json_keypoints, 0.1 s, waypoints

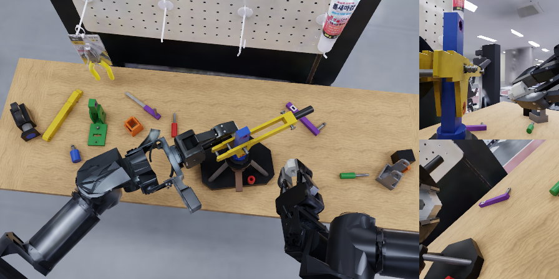R 430 -162 262, 88 8 -46, -39 66 -65, 32. L 494 -13 300, 54 -84 2, 0 -2 -100, 20. Camera 136 -7 1164, 36 4 -93, 11 -99 0
{"right": {"points": [324.2, -171.2, 317.7, 440.6, -179.0, 279.2, 420.2, -144.9, 245.7]}, "left": {"points": [429.0, 88.3, 297.8, 494.1, -12.9, 279.7, 494.1, -12.1, 319.6]}}

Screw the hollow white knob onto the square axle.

{"right": {"points": [314.8, -169.4, 307.5, 429.6, -155.8, 274.0, 422.0, -145.0, 258.4]}, "left": {"points": [428.9, 88.0, 297.5, 494.0, -12.9, 289.5, 494.0, -12.6, 309.5]}}
